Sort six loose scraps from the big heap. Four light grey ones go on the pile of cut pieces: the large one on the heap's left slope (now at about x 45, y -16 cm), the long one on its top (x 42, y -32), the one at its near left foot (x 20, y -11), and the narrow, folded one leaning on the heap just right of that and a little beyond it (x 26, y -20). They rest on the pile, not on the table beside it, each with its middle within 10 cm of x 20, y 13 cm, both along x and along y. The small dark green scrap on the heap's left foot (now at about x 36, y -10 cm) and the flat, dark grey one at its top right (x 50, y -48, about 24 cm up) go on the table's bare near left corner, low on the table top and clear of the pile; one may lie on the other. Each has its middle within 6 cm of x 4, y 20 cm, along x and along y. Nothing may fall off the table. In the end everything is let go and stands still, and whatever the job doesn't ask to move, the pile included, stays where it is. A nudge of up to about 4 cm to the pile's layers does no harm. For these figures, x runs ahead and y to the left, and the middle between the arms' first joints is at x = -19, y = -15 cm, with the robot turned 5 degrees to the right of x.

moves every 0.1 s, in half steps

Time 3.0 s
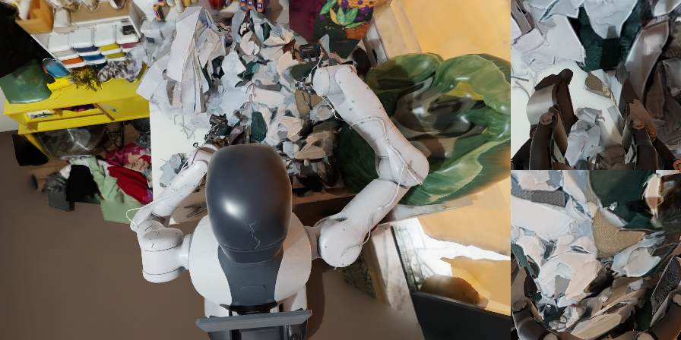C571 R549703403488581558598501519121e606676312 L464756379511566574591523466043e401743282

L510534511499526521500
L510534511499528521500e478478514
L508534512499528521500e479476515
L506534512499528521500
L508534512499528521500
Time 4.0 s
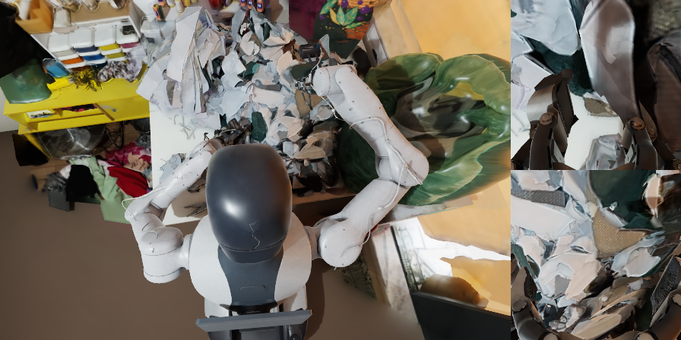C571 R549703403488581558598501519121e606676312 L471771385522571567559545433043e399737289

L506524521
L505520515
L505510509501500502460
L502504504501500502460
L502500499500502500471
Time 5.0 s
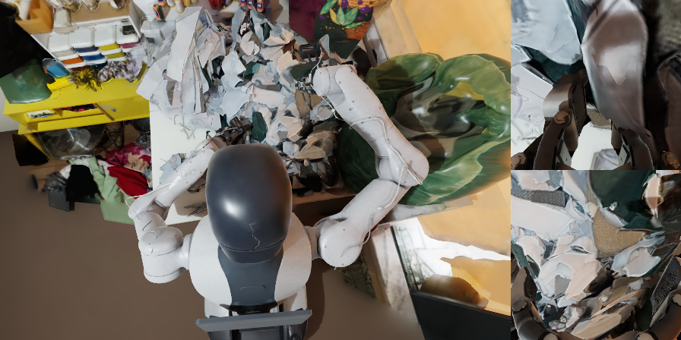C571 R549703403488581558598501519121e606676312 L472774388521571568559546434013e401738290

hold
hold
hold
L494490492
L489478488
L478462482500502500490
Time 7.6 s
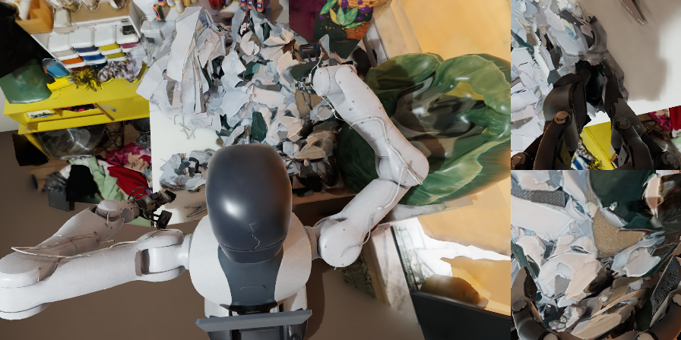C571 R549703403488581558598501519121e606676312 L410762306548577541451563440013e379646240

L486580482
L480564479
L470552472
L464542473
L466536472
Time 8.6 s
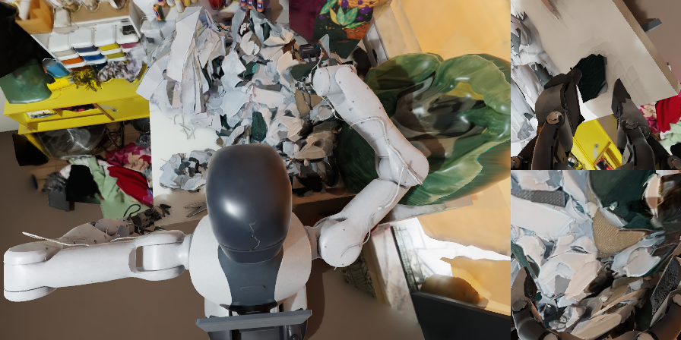C571 R549703403488581558598501519121e606676312 L397783295548577541451563440028e370659246

hold
L503498505
L503498505
L503498505
L503498505
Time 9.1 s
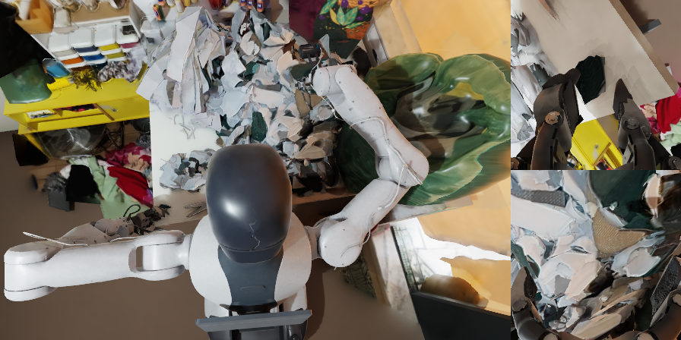C571 R549703403488581558598501519121e606676312 L397783294549577541451563440031e370659246

L500498504
hold
hold
L496486497
L490474494
L481452494497492499500
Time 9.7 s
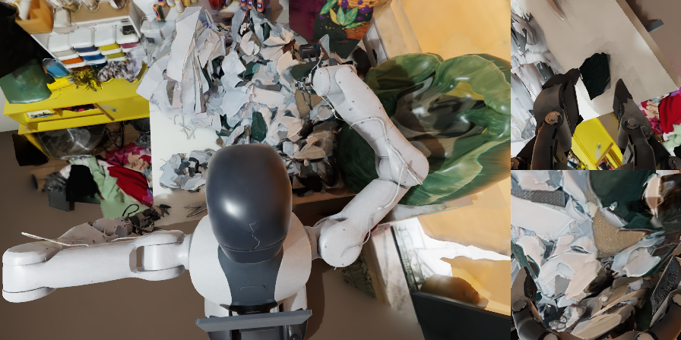C571 R549703403488581558598501519121e606676312 L396780294550577541451564440031e372656245

L480436497495486498500
L490416512489476496500
L498404528484468495500
L516410557482460491505
L528422578479454490505
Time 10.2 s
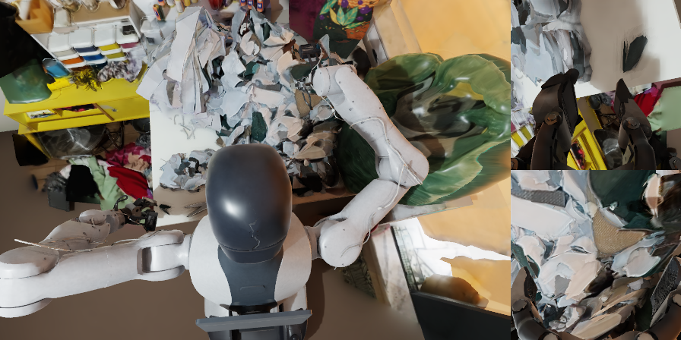C571 R549703403488581558598501519121e606676312 L397760302542580543476556420034e382641242

L549444596479454490506
L557462608480454492500e498498514
L574476610480454488500e472524528
L584488608479456486500
L596494597479456486500
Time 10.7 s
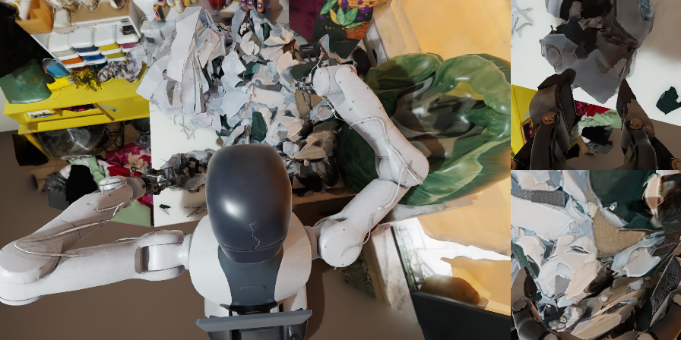C571 R549703403488581558598501519121e606676312 L412753329529585544521539410038e379645248

L603494589479456486500
L619498572478456484507
L625498565478454484506
L637502554475448481506e543482669
L651510551469446484500e583448695
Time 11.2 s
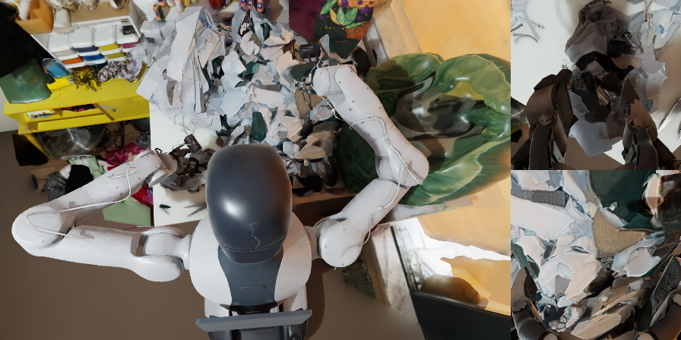C571 R549703403488581558598501519121e606676312 L437751348522589540562519424045e373659271

L665520542469450482500e598468688
L655522536475456481500e590502652
L626520532485456479500
L614516530492456475500
L599518522495458473500
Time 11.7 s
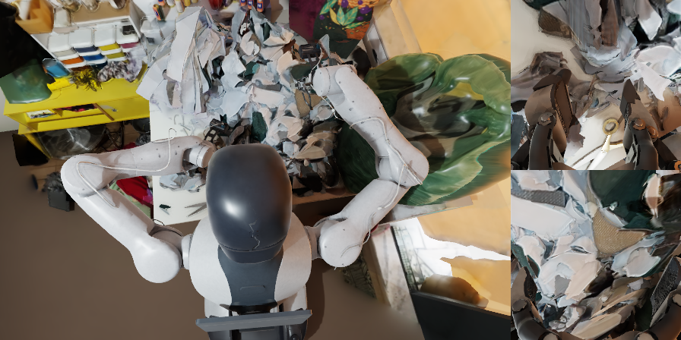C571 R549703403488581558598501519121e606676312 L467753359523590537589496455046e390659301

L590520519499462471500
L576520513500466473500
L566518507499470476500
L554514504499476480500
L546514502499482485500e528518524
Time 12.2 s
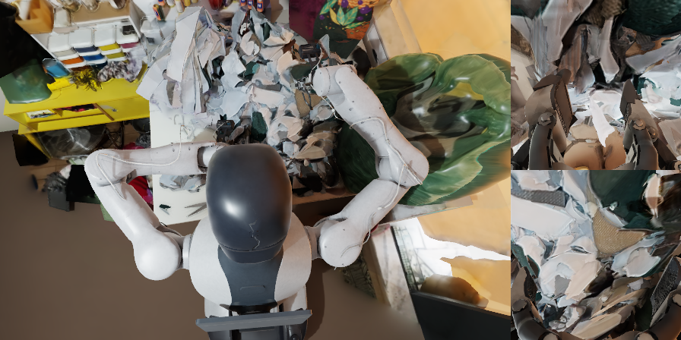C571 R549703403488581558598501519121e606676312 L483756364529583547596475485046e394675311

L533512499499488489500e530492519
L520508499500494496500
L509506500
L507506496
L506504495
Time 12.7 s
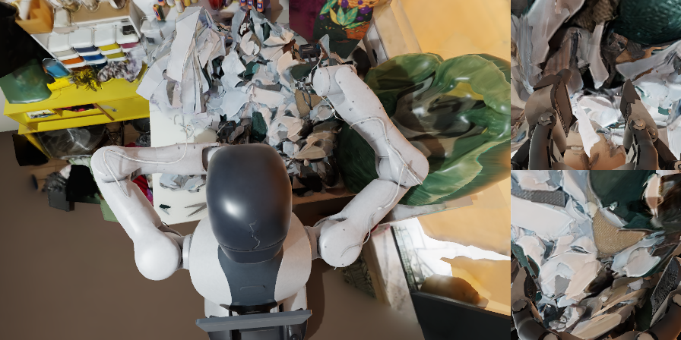C571 R549703403488581558598501519121e606676312 L487757365530582549595470491046e398675313

L506504495
L506502495
L506502495
L503502496
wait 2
L504512504
L507522510
L511538517
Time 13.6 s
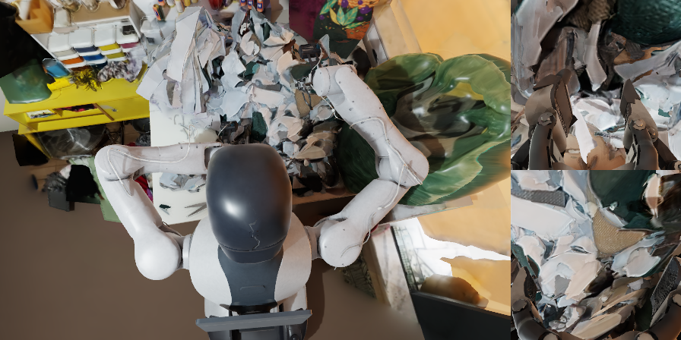C571 R549703403488581558598501519121e606676312 L489760366531582549595470491046e400676315

L514550522e546492524
L514550522e550484524
L504540525
L506532524
L508534521
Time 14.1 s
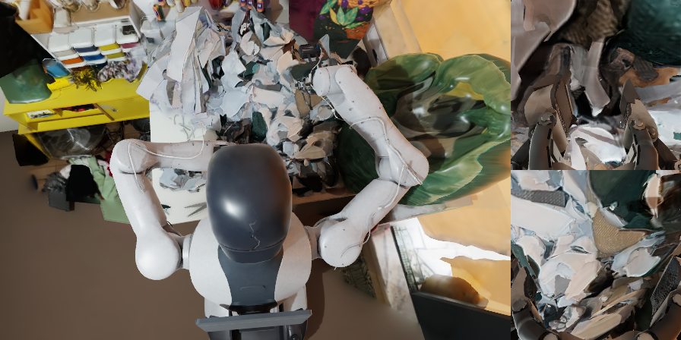C571 R549703403488581558598501519121e606676312 L493770371531582549595470491046e409676319

L507528514e532496511
L504520512e531486509
L497508508502502504460
L496502506503500501460
L499500503502500499467
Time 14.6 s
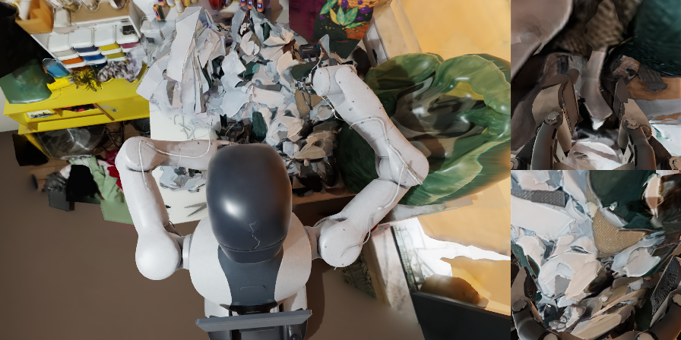C571 R549703403488581558598501519121e606676312 L494774373531582549595470490032e413676321

L498500501500500500469
L498500501500500500469
L498500501500500500469
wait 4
L497488495
L496476488
L490458485499498503490
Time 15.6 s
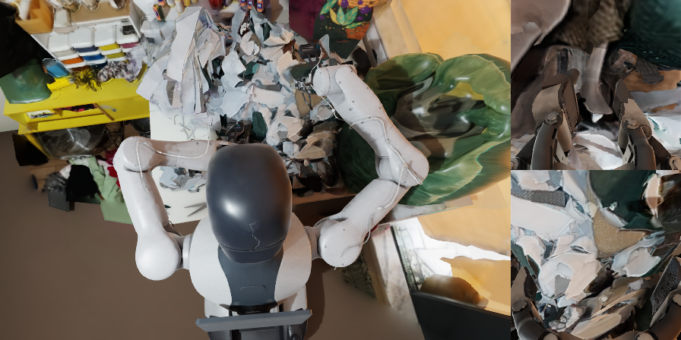C571 R549703403488581558598501519121e606676312 L493771371530582548595471490032e412673320

L487444484497498504490
L480428483495498507490e486436476
L469420484494498510490
L434426489490498516490
L402440487486496521490
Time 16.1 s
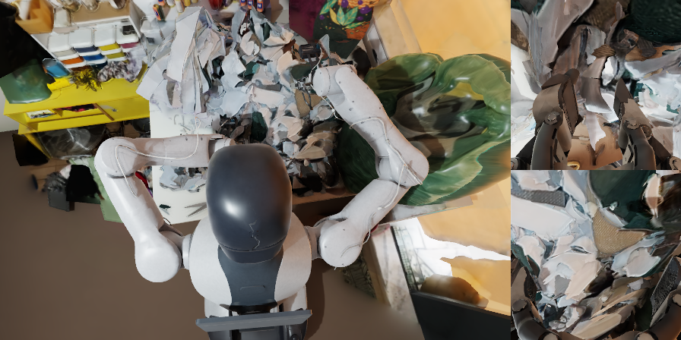C571 R549703403488581558598501519121e606676312 L483756366521589541598481493032e408659313

L377464491488496524490
L369484490487496522490e475442450
L363500491485494523490e481452454
L362504494488494524490
L374512494488496520490
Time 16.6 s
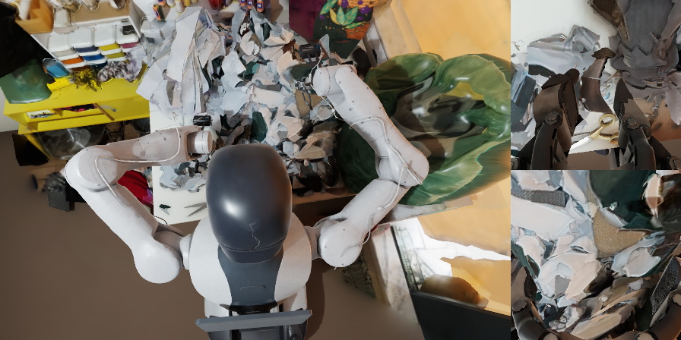C571 R549703403488581558598501519121e606676312 L451755362500596529600501496032e402647303

L381520495488496520490
L401532499488494517490
L420544500489494514490
L446552500492498511490
L463554498494500510490
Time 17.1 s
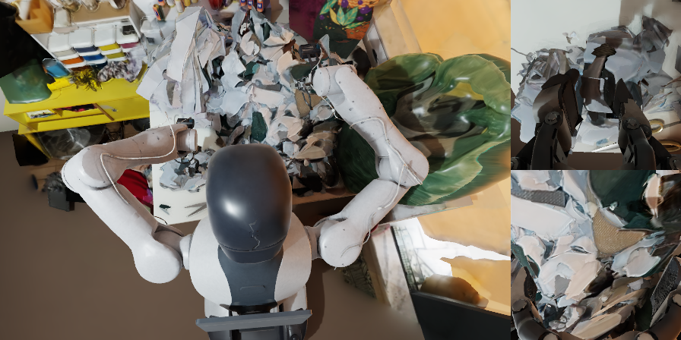C571 R549703403488581558598501519121e606676312 L430764362487597520599513499032e401649303

L481552498496500504490
L490550498
L496540497500500500514
L498530496500500500514
L499514498498500501512
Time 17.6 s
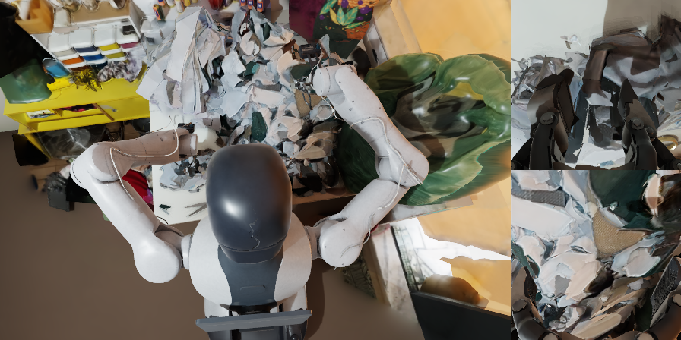C571 R549703403488581558598501519121e606676312 L428773362486597519599514499043e401654307

L500504500
hold
hold
hold
L502488499
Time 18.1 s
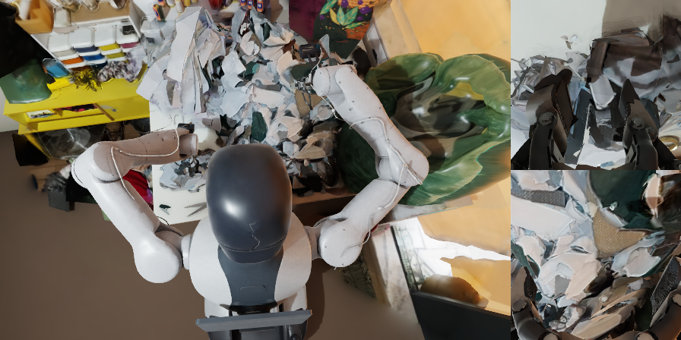C571 R549703403488581558598501519121e606676312 L428773362486597519599515499044e401654307

L501474497
L510456497502510499500
L516446496503518496500
L525444496504530494500
L529448496504538491500
